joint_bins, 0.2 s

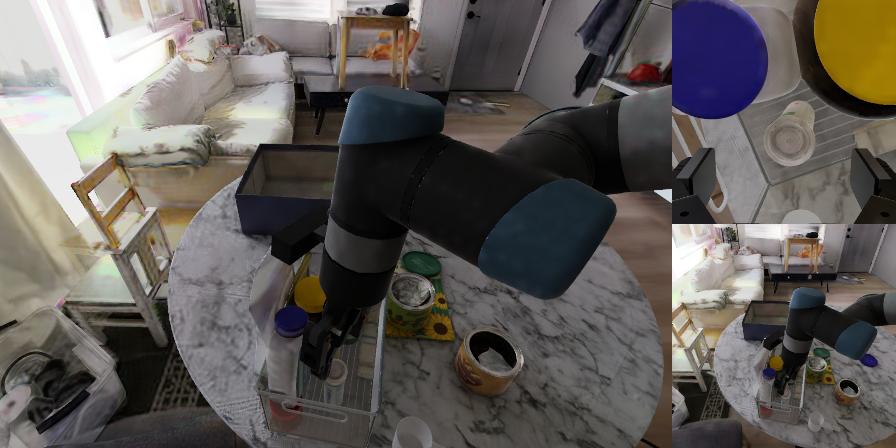R joints -173 -75 107 -123 -82 -10, 519 239 143, 0 15 -99, 30 -94 -14, 69. Camera 349 394 518, 60 -51 -62, -63 -78 3

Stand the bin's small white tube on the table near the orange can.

132 133 124 131 120 130 147
